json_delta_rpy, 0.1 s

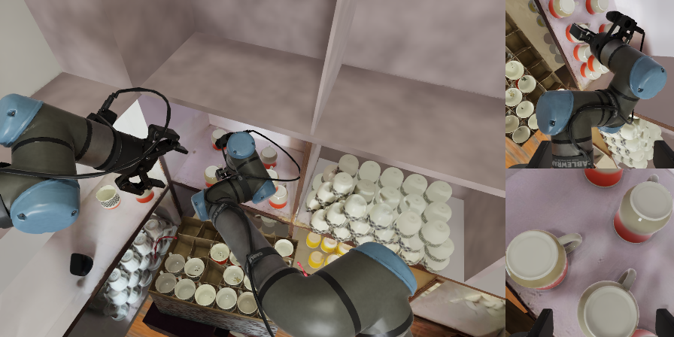R 727 246 96, 37 21 -91, 66 -75 9, 87. L 439 272 461, 50 -39 -77, 67 -39 63, 87. Camera 80 -20 1002, 59 19 -78, 30 -95 0

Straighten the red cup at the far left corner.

{"left": {"grip": 1.00}}
